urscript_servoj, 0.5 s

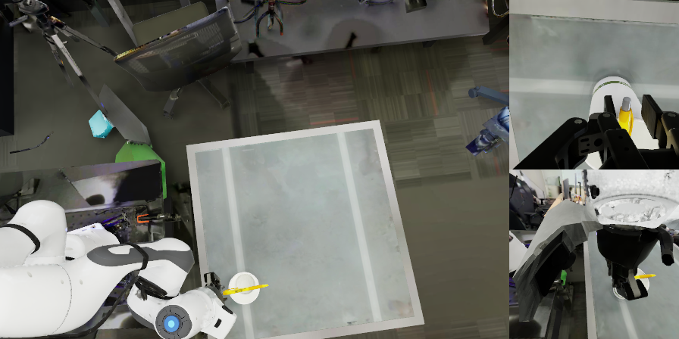R joints -5 -8 -18 -162 10 164 -39, 381 -158 127, 18 1 -98, -7 100 0, 31. Camera 496 -25 1256, 2 18 -98, 99 -12 0
servoj([-0.0920, -0.1352, -0.3227, -2.8260, 0.1743, 2.8595, -0.6801])
rq_move(166)

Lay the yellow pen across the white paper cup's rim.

servoj([-0.2093, -0.4264, -0.2494, -2.7964, -0.0099, 2.5429, -0.5351])
rq_move(0)
